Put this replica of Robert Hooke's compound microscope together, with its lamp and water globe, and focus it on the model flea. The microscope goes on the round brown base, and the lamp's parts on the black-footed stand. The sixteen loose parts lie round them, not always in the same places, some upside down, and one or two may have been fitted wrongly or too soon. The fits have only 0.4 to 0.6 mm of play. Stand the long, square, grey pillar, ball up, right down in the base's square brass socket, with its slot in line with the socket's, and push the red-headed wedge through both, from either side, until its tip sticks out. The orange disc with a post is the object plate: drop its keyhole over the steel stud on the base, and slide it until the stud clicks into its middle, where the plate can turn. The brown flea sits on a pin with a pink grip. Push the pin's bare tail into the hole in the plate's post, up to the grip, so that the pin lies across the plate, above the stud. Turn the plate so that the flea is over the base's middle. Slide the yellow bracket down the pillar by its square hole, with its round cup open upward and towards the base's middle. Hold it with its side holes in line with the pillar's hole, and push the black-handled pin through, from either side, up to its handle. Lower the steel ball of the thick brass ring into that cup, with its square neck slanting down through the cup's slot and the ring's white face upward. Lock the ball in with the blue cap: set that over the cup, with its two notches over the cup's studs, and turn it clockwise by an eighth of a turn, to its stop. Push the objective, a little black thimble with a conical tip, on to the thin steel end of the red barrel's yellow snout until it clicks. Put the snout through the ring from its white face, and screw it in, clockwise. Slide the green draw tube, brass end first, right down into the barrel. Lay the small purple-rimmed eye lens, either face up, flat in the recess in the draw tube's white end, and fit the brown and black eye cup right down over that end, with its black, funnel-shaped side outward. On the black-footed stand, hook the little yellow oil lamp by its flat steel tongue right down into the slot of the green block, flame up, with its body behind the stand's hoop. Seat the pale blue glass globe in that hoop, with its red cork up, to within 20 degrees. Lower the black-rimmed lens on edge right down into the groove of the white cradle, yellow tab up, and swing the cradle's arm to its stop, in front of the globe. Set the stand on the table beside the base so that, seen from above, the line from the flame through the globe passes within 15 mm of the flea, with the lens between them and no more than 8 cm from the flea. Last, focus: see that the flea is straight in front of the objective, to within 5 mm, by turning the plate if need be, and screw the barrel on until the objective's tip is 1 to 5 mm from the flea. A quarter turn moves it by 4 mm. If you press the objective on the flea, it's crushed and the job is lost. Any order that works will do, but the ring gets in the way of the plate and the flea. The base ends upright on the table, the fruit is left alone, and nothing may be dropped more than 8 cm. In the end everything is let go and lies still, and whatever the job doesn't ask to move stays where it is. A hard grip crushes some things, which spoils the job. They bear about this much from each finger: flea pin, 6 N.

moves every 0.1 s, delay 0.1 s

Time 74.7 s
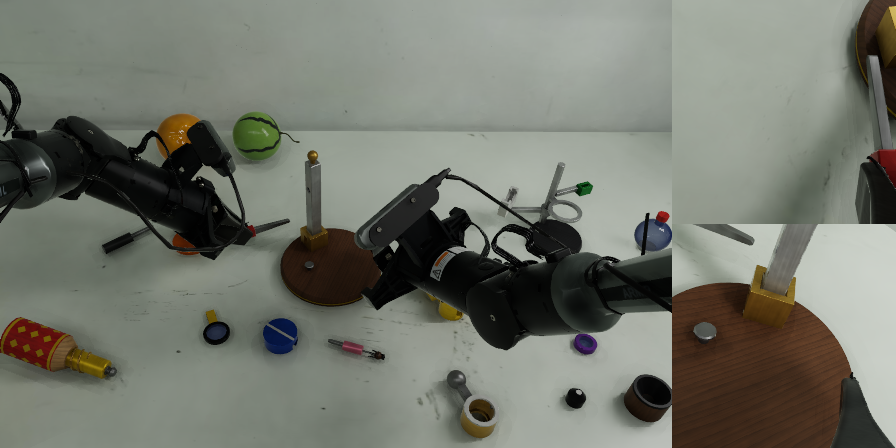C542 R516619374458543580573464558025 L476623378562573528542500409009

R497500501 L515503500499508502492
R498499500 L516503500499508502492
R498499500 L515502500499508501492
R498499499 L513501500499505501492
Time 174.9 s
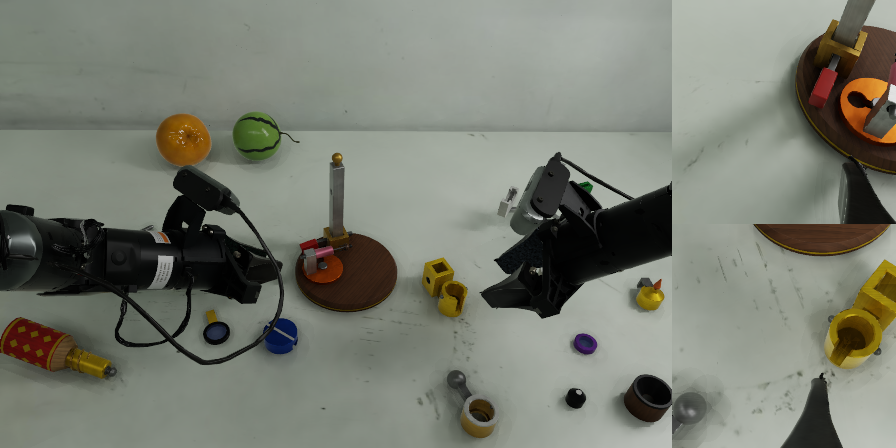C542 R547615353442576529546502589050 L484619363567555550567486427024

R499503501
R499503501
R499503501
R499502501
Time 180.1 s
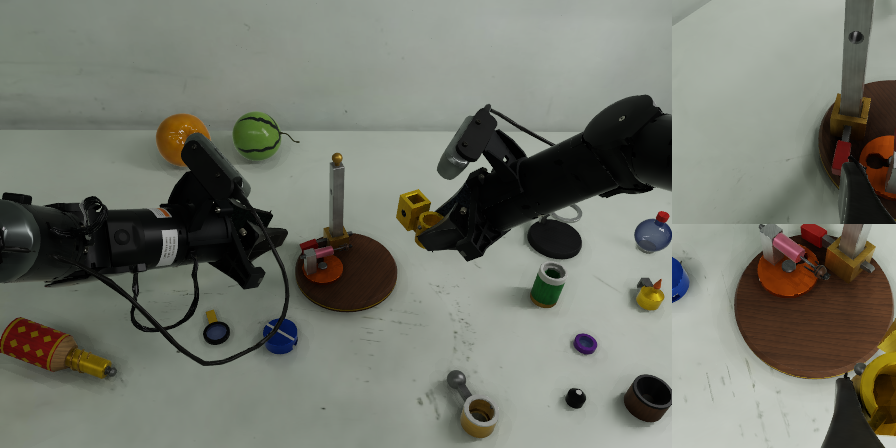C542 R529608366438573529543502590030 L486609368566545560560516422024

R482459509500498500490 L502474510515502504500
R487469506 L502478508512502503500
R488470504 L502477508512502503500
R488467503500500499490 L502476509512502503500
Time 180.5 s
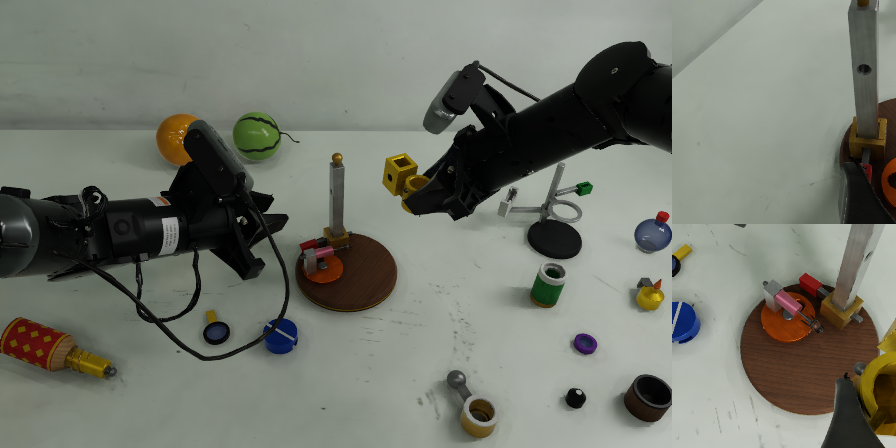C542 R525598369437572528543501591030 L486605370565542563557527423024

R486460504 L503472510515503503500
R490468502 L503476508512502502500
R485470502500504498490 L504472508514503502500
R480470504499507497490 L505467510517504503500
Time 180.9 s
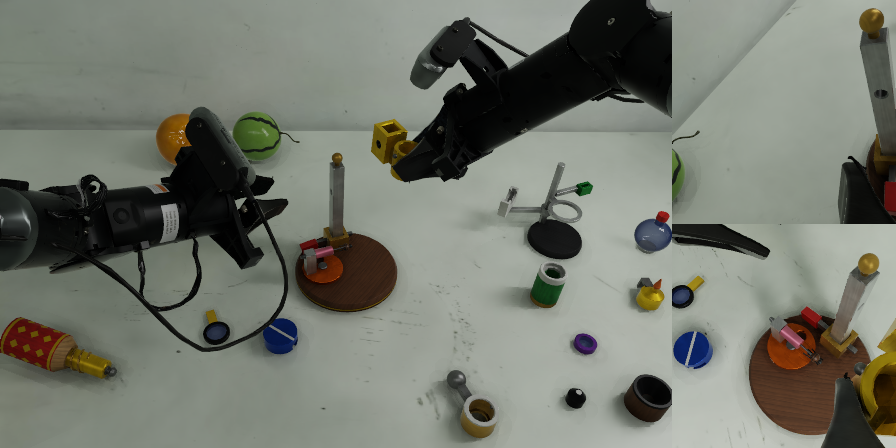C542 R521587370437573528543501590030 L486601372565538566554538425024

R474480505499509497490 L506467510518504503500
R474491503499508498490 L505470508516503503500
R477502503500507498490 L505475505512502501500
R482504506500506498490 L504478504509502501500
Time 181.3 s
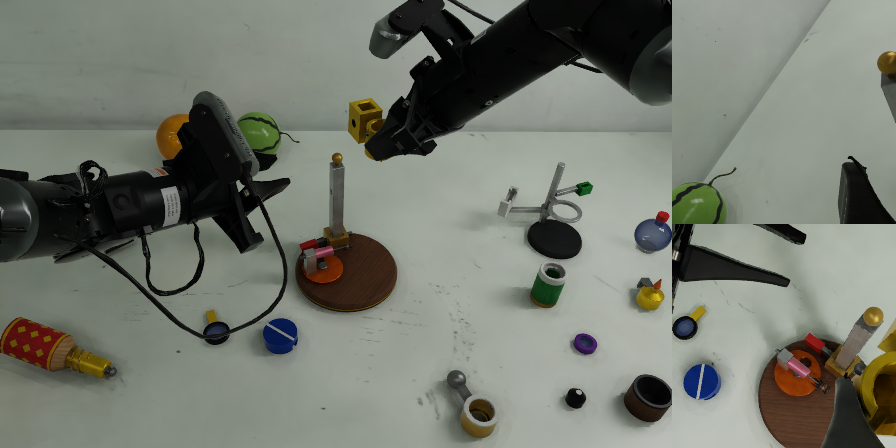C542 R513583370442575531549502587030 L487595375566531569549551430024

R486500508502505499490 L504480503508502500500
R490498508503504500490 L503483502506502499500
R492498506503503500490 L503486501504502499500
R493499507504503500490 L503487501503501498500
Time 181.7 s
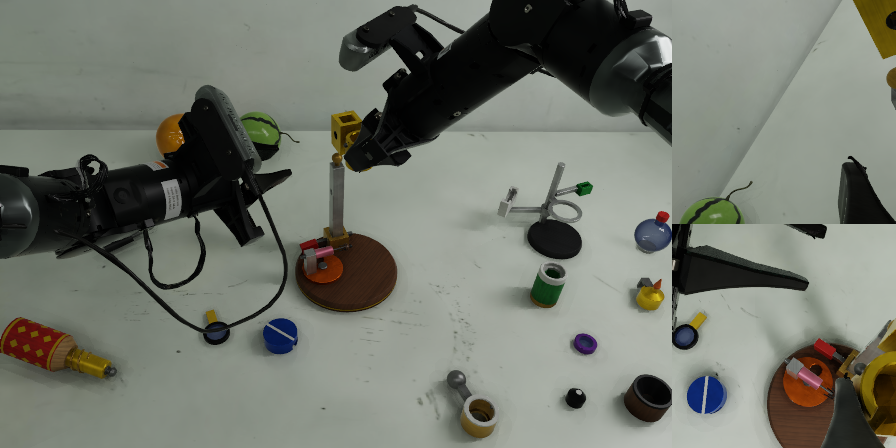C542 R509586371445577532553502585030 L487592376566528570547556432024

R493500506503503500490 L502488500503501498500
R493501506503503501490 L502489500
R494502505502503501490 L502490500
R496501505502502500490 L500493501
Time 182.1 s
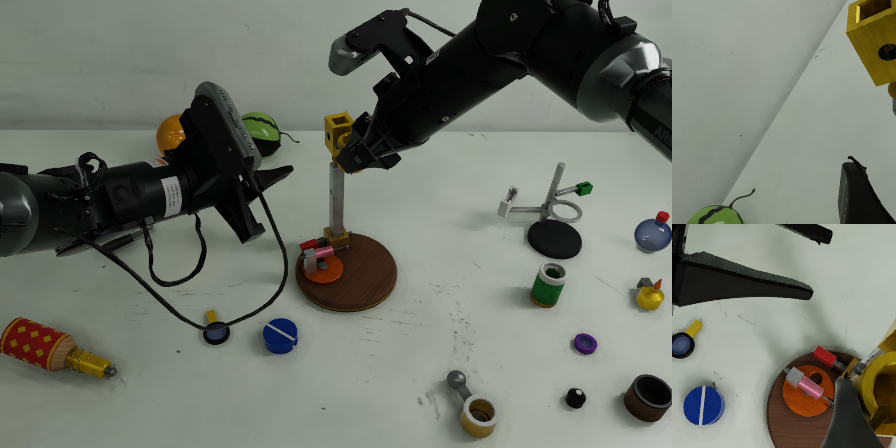C542 R507587371446577534554501584030 L488591376567527569547557432024

R497499504 L500496501
R498497504503501500490
R498495504503501501490
R499495504503501501490
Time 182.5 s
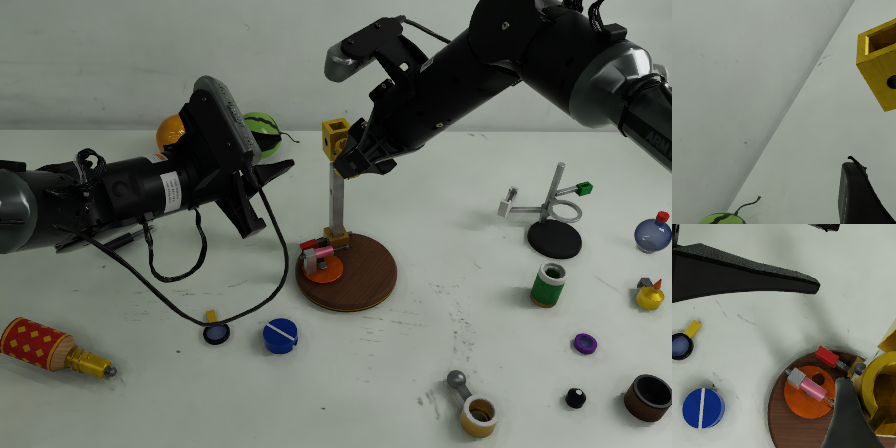C542 R507588372446577534555502584030 L488589376567525569548557433024

R499494504503501501490
R499494503
R499495501
R499496500
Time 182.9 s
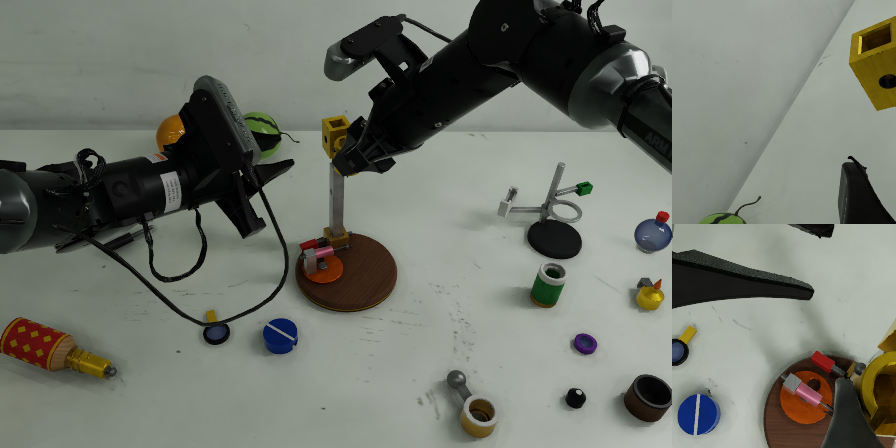C542 R506588372446576535555501583030 L488589376567525569548557433024

R500497500
R501497500
hold
hold
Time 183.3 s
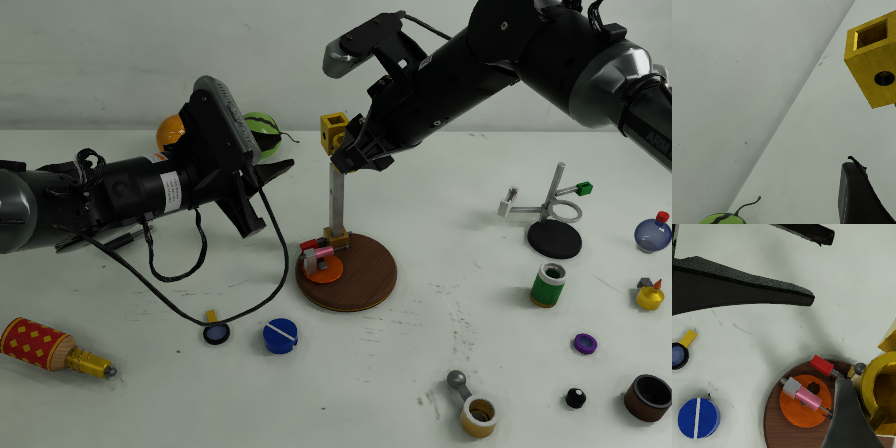C542 R506587372446576536555500583030 L488589376567525569548557433024

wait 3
R501501500
R501502501
R501502501
R501502501
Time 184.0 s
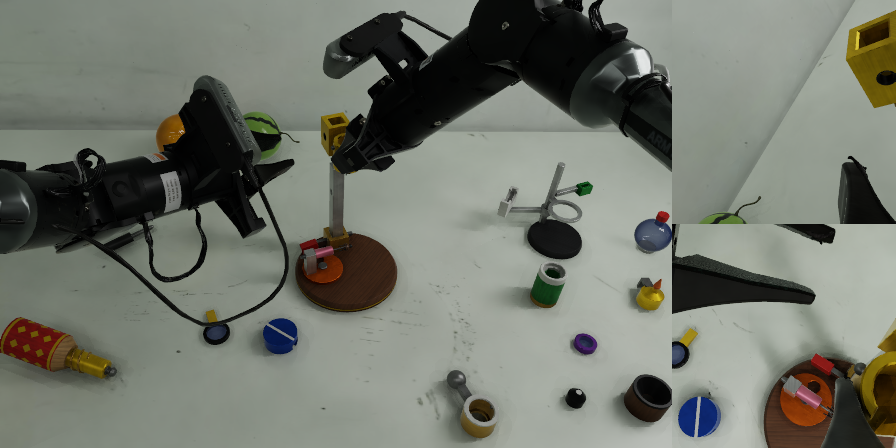C542 R506587372446576536555500583030 L488589376567525569548557433024

R500503501
hold
hold
hold
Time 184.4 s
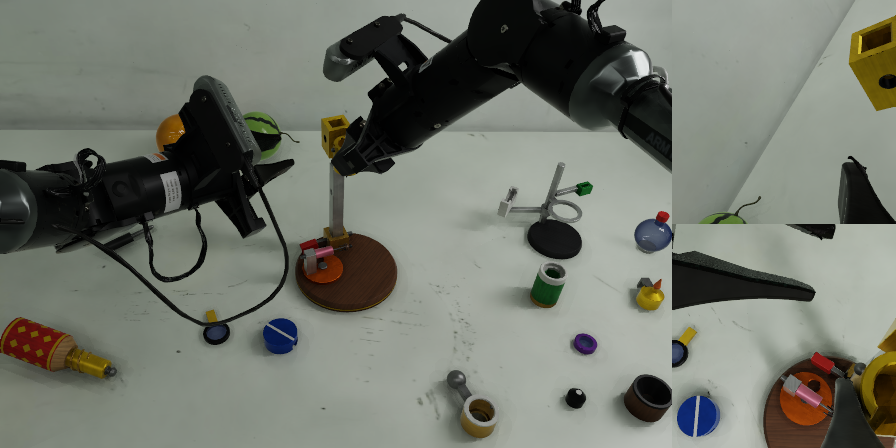C542 R506588372446576536556500583030 L488589376567525569548557433024

hold
hold
R500502500
R500503500
R500503500
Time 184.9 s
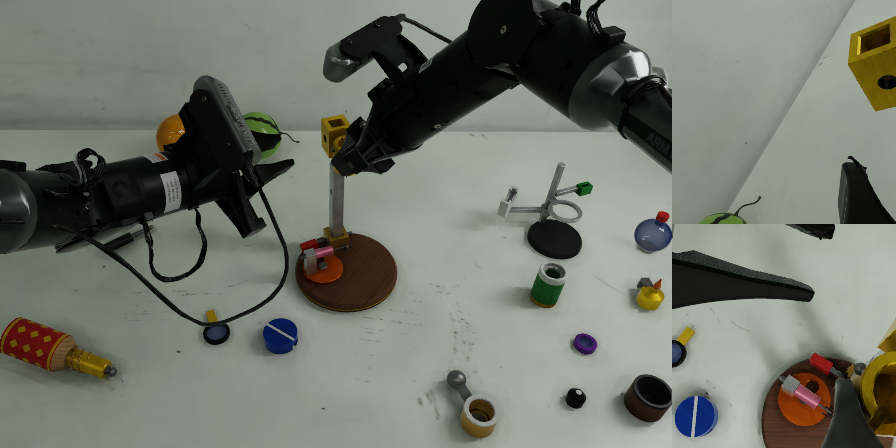C542 R506588372446576536555500583030 L488589376567525569548557433024

hold
hold
R499499499
hold
hold
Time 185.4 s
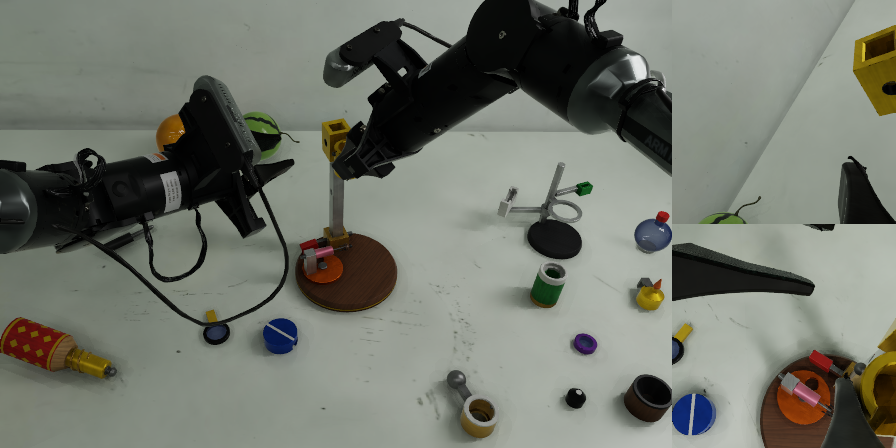C542 R507589372446576536555500583030 L488589376567525569548557433024

R499498500
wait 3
R500500500
R500500500500501500490
R500503500
R500505501
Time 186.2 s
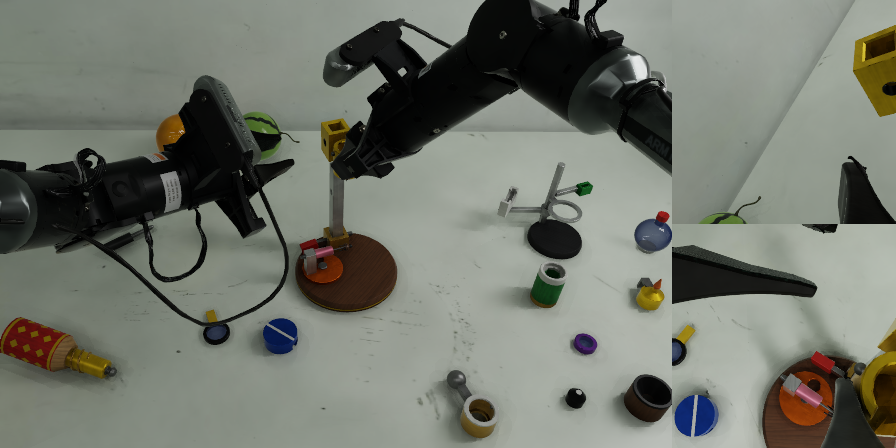C542 R506589372446576536555500583030 L488589376567525569548557433024

R501509501
R502511501
R502510500
R501508500
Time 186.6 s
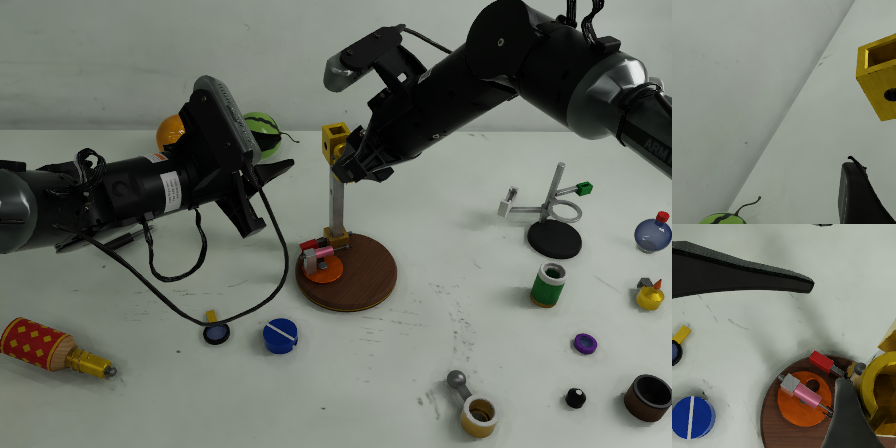C542 R506591372446576536556500583030 L488589376567525569548557433024

R501506500
R501505500
R501505500
R501507501
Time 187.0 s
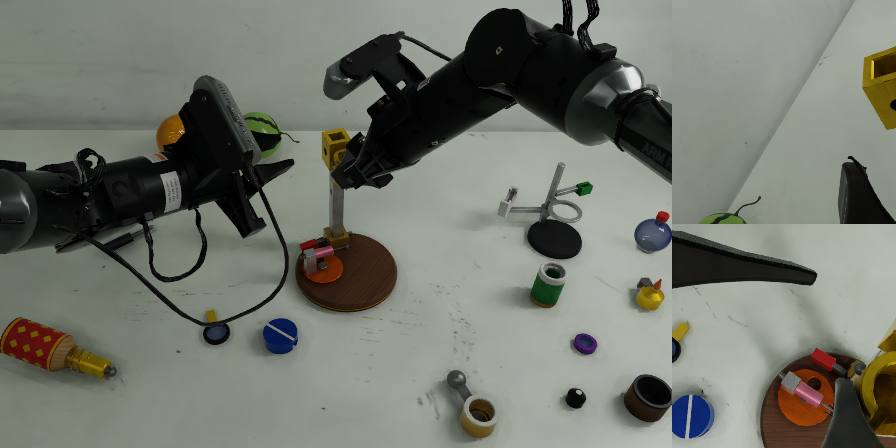C542 R506593372446576536556500583030 L488589376567525569548557433024

R501508501
R501507500
R501506500
R501504500
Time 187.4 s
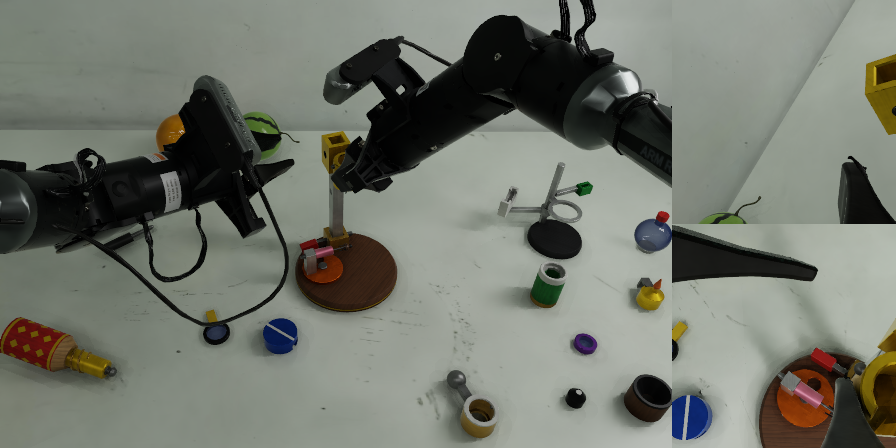C542 R506594373446576537556500583030 L488589376567525569548557433024

R501504500
R501504500
R501504500
R501504500
R501503500
hold
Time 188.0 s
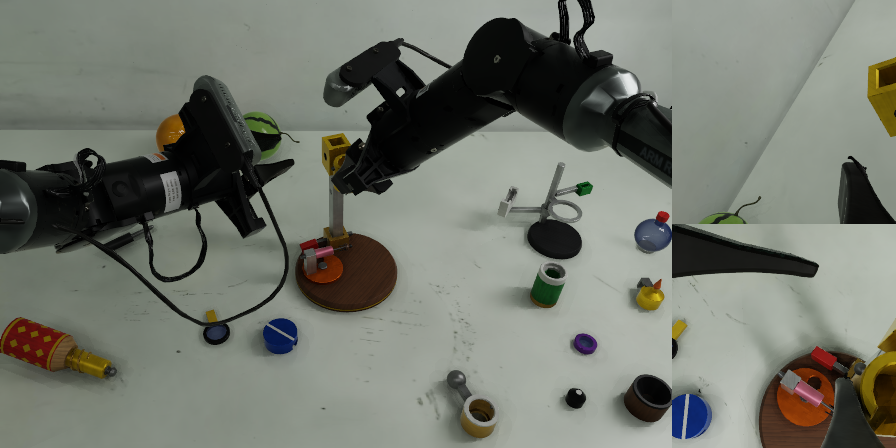C542 R506594372446576536556500583030 L488589376567525569548557433024

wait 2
R501500500498501499490
R500500500496501498490
R500501500495501498490
R501504499494500498490
R501508499496500498490
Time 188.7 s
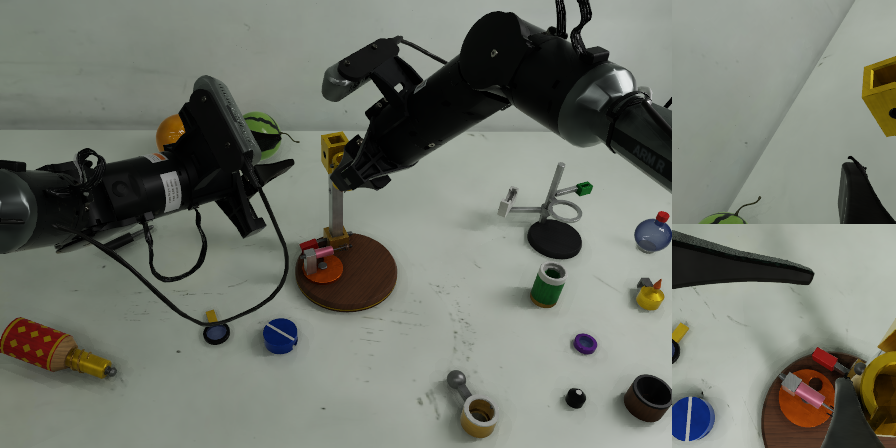C542 R506594373446577535557502582030 L488589376567525569548557433024

R502511499497500498490
R502511499
R502512499
R502513500
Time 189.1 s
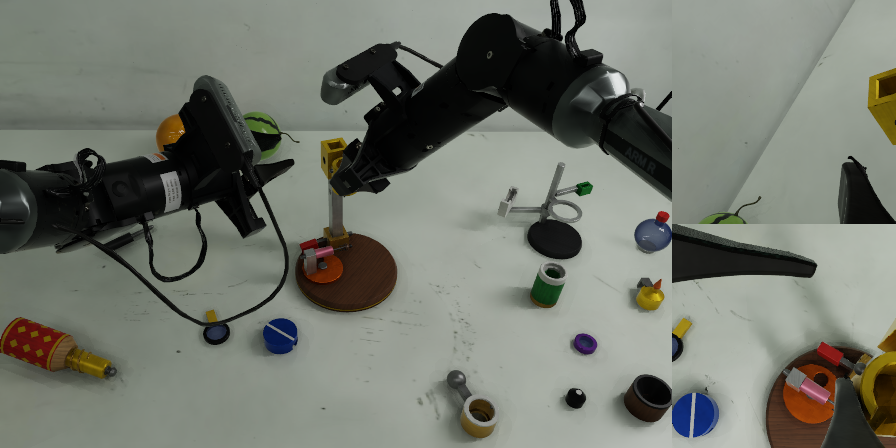C542 R506596373447578533557504582030 L488589376567525569548557433024

R501511500
R501510499
R501510499
R501508499
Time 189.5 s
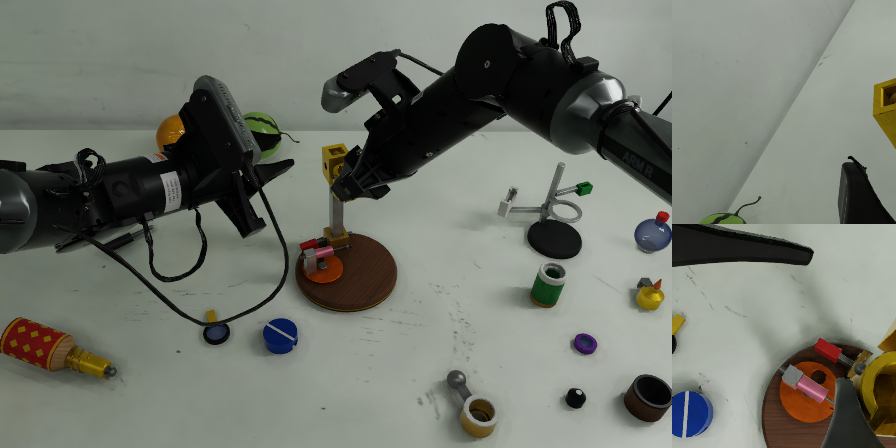C542 R506598373447578533557503582030 L488589376567525569548557433024

R500507498
R501506498
R500505498
R500505498
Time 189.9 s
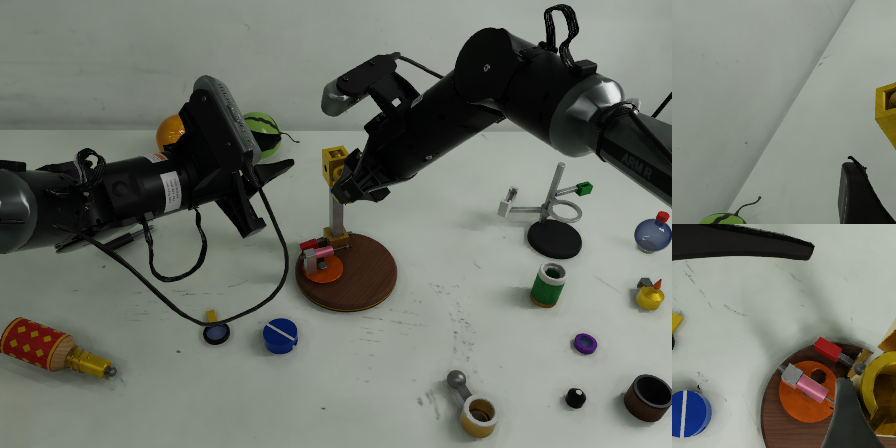C542 R506598373447578533557503582030 L488589376567525569548557433024

R501505498
R500505498
R500504499
R500504499
R501503499
R500503499
R500503499
R500503499
R500503499
R500502499
R500502499
R500502499
R500502499
R500502499
R500500500
R500499500
R500502500
R500506500
R500510500
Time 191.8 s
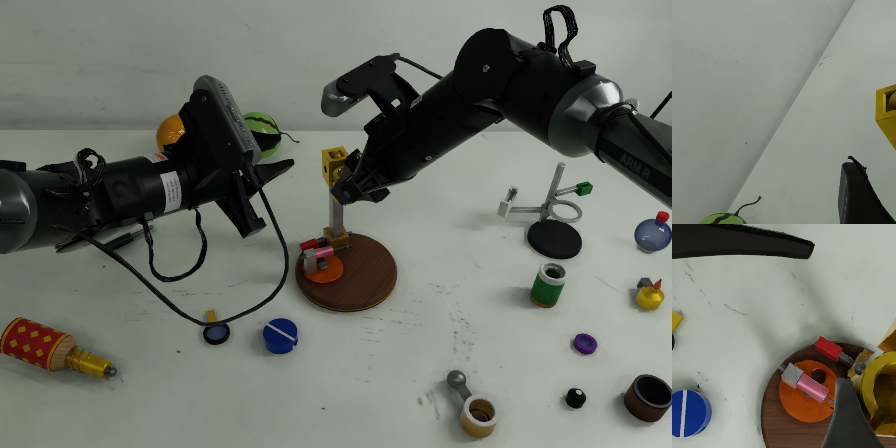C542 R506599373447578533557503582030 L488589376567525569548557433024

R500514500
R500515500
R500515499
R500515499
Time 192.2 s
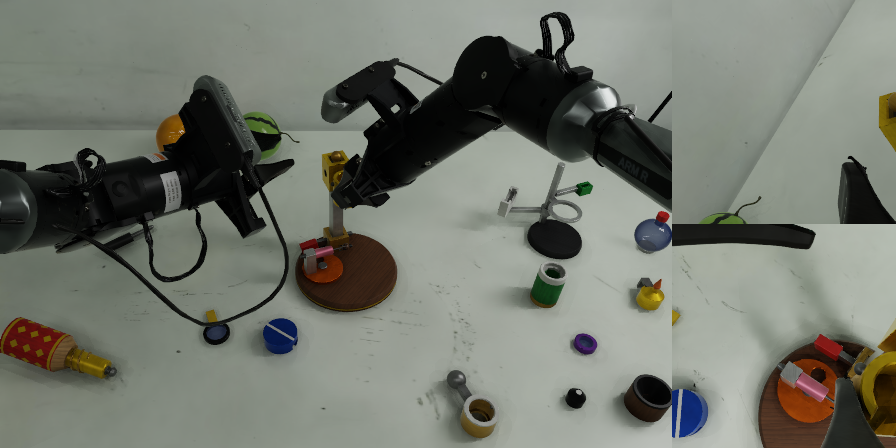C542 R506601373447578533557503582030 L488589376567525569548557433024

R500516499
R500513499
R500513499
R500513499
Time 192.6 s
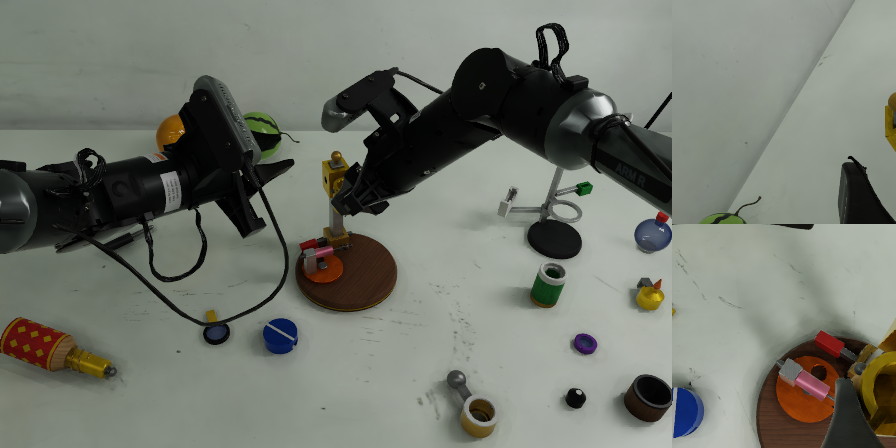C542 R506603373447578534556503583030 L488589376567525569548557433024

R500512499
R500510500
R500508499
R500508499
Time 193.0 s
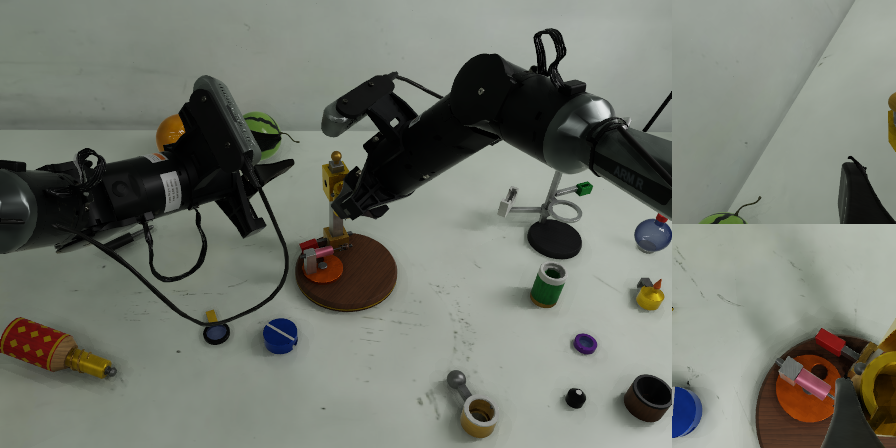C542 R506604373447578533556503583030 L488589376567525569548557433024

R500507499
R500507500
R500506499
R500505499
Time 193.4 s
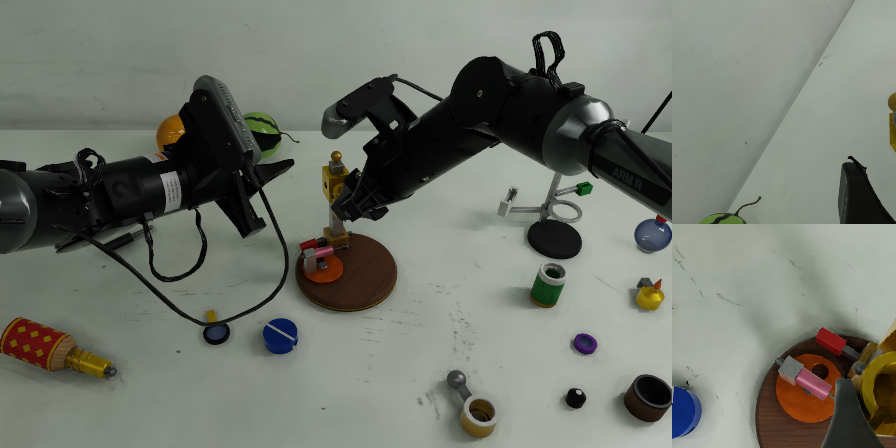C542 R506605373447578533557503582030 L488589376567525569548557433024

R500503499
R501502500
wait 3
R500502500501500500490
R500502500502500501490
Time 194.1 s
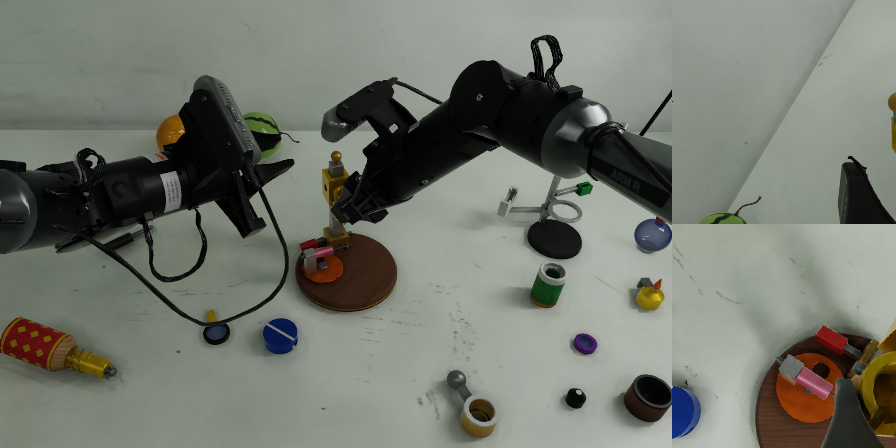C542 R506606373447578533557503582030 L488589376567525569548557433024

hold
hold
R500495500
R500495500
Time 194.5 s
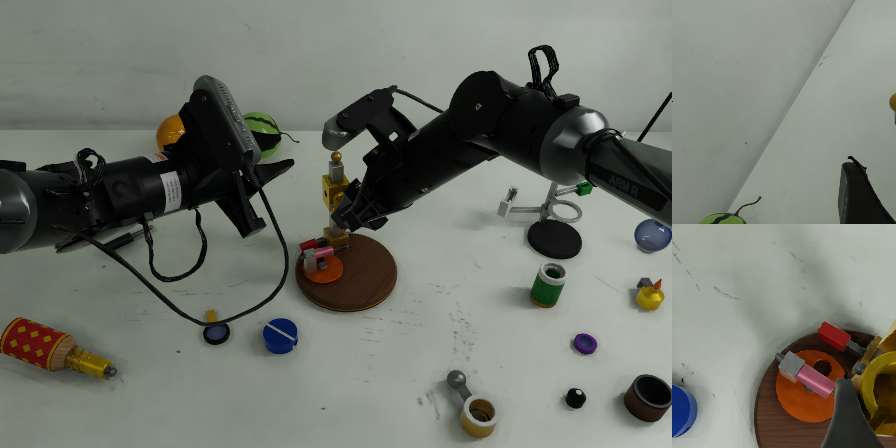C542 R506608373447578533556503582030 L488589376567525569548557433024

R500495500
R500495501
R500495500
R500495500
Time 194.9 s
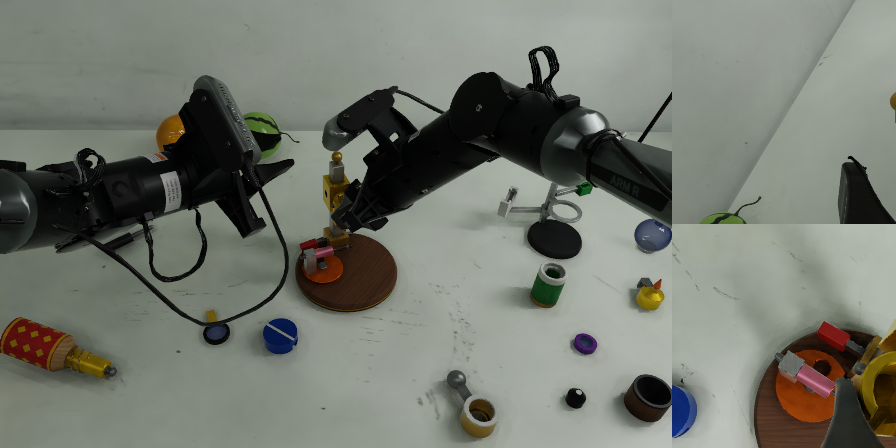C542 R507608373447578534557503582030 L488589376567525569548557433024

R500496501
R500496501
R500496500
R500497501
R500497501
R500497500
R500497501
R500497501
R500497500
R500497501
R500497501
R500497500
R500497501
R500498501
R500498500502500501490
R500498500503500501490
R500499500504500501490
R499499501504500501490
R499499502504500501490
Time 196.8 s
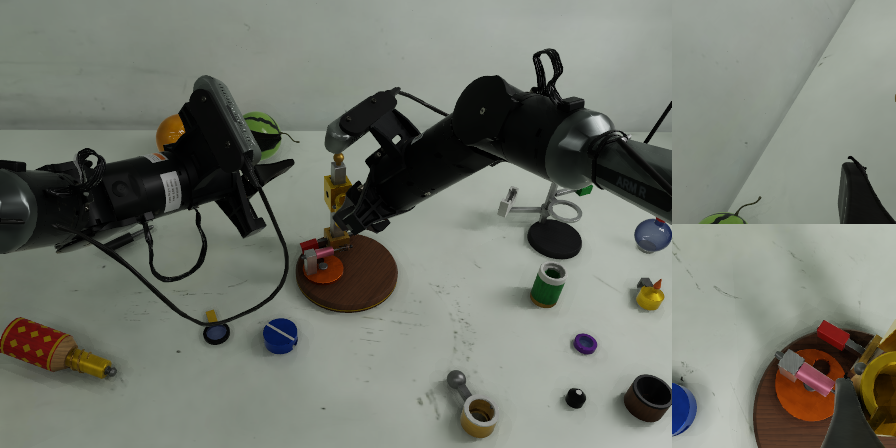C542 R507608372446577535557502582030 L488589376567525569548557433024

R499499502503500501490
R499499502
R499499502
R499499502
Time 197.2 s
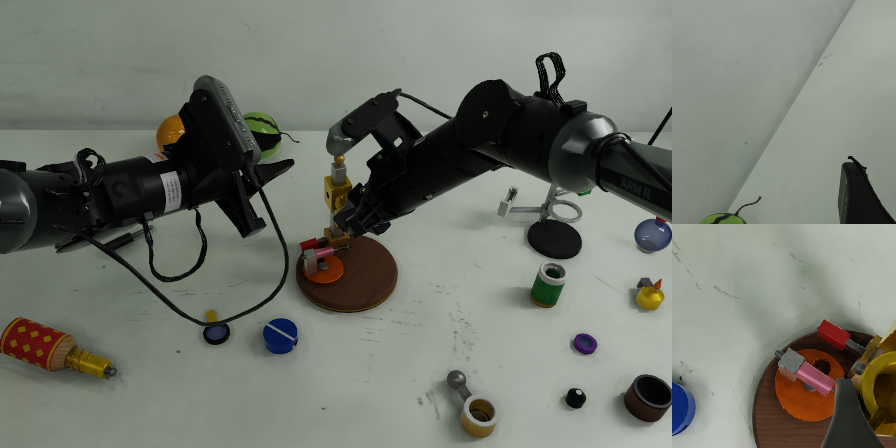C542 R507608372446576536556501583030 L488589376567525569548557433024

R499499502
R499499502
R499499502
hold
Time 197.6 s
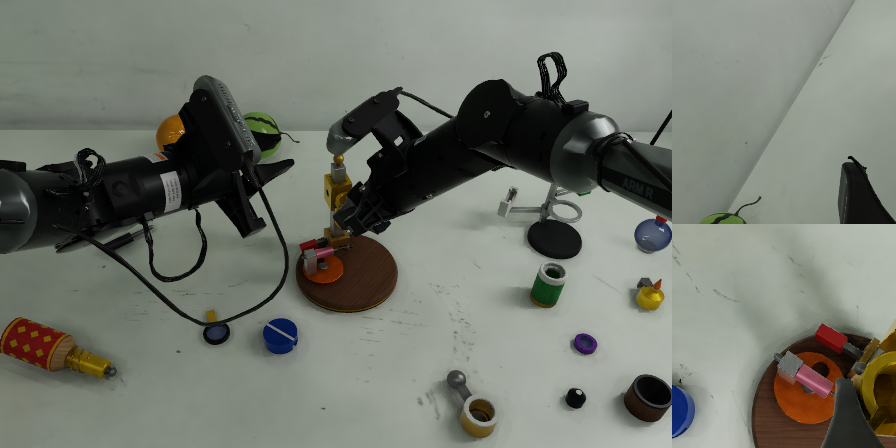C542 R507607372446575537556500583030 L488589376567525569548557433024

hold
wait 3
L490500507497495498500
L481501514494490496500
L472502521491484493500
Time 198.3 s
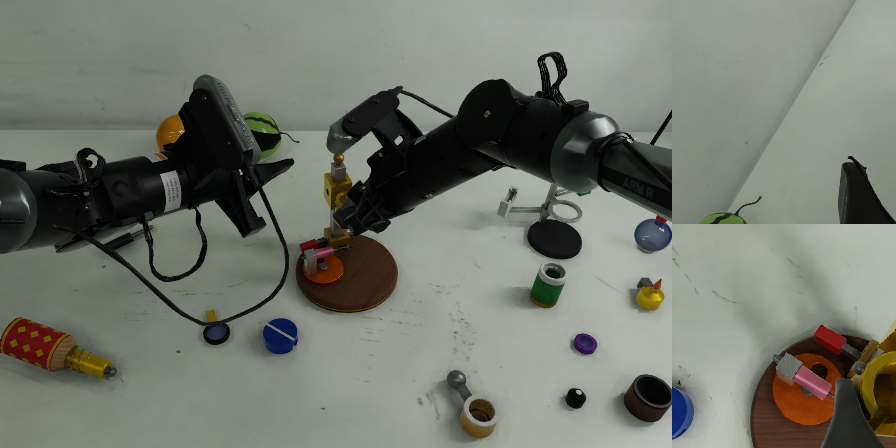C542 R507607372446575537556500583030 L488589377567525570549556433024

L464504525490480491500
L460506525489479490500
L460508524489479489500
L460511522488479489500
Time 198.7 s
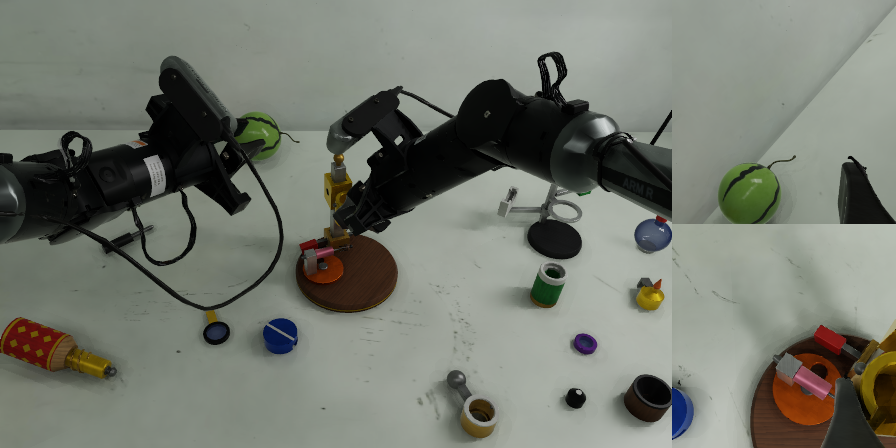C542 R507607372446575537556500583030 L478588384554526580566545440024

L460514521488479488500
L460515519488480488500
L459515517488480488500
L460516514488480487500
